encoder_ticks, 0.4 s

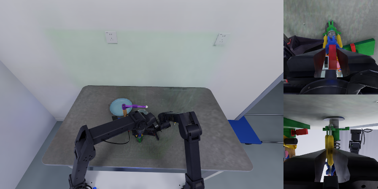R joints 14 132 80 -52 -71 -103, 312 -46 67, -32 92 -24, -95 -33 1, 10. L joints -54 116 101 -65 -16 -55, 292 -20 121, 28 2 -96, -4 100 1, 21. Camera -75 -39 849, 70 1 -71, 2 -100 0
2205,3551,2961,1461,1234,873,10,1428,3366,3199,1312,1868,1424,21

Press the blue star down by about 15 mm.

2203,3551,2963,1457,1237,873,4,1428,3361,3201,1312,1869,1424,22
